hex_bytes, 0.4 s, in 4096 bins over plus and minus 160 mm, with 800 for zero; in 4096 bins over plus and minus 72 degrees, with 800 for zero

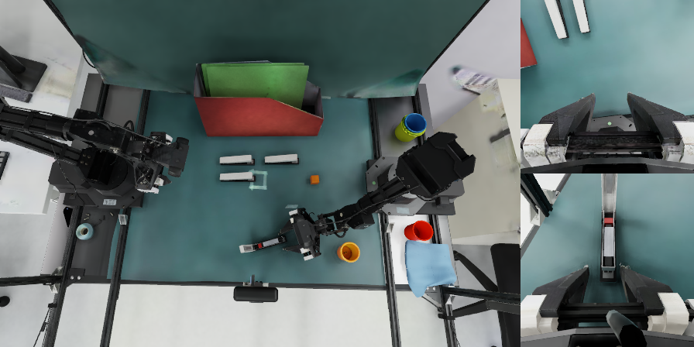R 90 959 78, -74 64 -22, -29 -1 96, 41. L -237 771 245, 24 97 -4, -15 0 -99, 42. Camera 975, 1 95 30, 100 -1 0

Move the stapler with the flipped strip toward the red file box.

7F88017FB8008008005C28008008008008008005EF
